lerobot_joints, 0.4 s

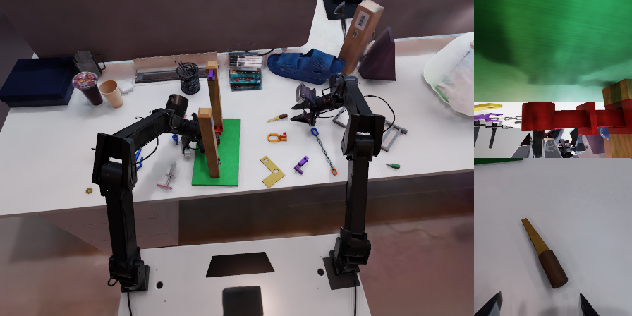R joints -11 146 130 -65 -54 -81, 536 -249 43, 21 78 -59, 97 -26 0, 50. L joints -18 121 90 -32 39 -126, 436 52 61, 12 -71 -69, 98 17 -1, 8. Camera -145 8 863, 52 -3 -85, -8 -100 -2
{"right_j1.pos": -11.4, "right_j2.pos": 146.3, "right_j3.pos": 130.2, "right_j4.pos": -64.6, "right_j5.pos": -54.3, "right_j6.pos": -81.3, "right_grip.pos": 56, "left_j1.pos": -18.0, "left_j2.pos": 121.4, "left_j3.pos": 89.7, "left_j4.pos": -32.1, "left_j5.pos": 38.9, "left_j6.pos": -125.8, "left_grip.pos": 9}

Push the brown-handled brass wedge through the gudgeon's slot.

{"right_j1.pos": -11.4, "right_j2.pos": 146.3, "right_j3.pos": 130.2, "right_j4.pos": -64.6, "right_j5.pos": -54.3, "right_j6.pos": -81.3, "right_grip.pos": 58, "left_j1.pos": -17.8, "left_j2.pos": 122.5, "left_j3.pos": 91.6, "left_j4.pos": -32.7, "left_j5.pos": 38.8, "left_j6.pos": -125.6, "left_grip.pos": 0}
